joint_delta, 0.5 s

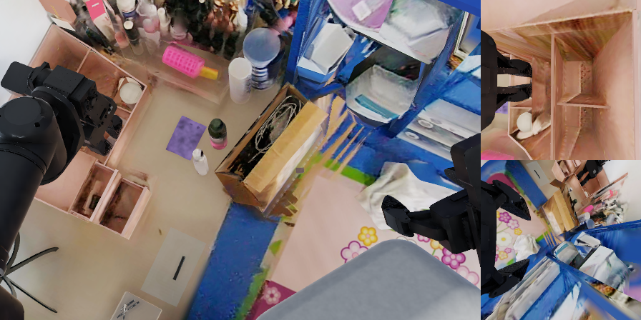R joints 30 -45 -24 -158 -122 63 -76, 260 -222 235, 53 10 -84, 16 -99 -2, 92. L joints -61 35 -78 -61 160 12 70, 503 223 31, -5 -5 -100, 77 -64 0, 14. Camera 160 71 1138, 22 -6 -97, -26 -97 0

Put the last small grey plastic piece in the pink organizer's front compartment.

L475571533334523425580499
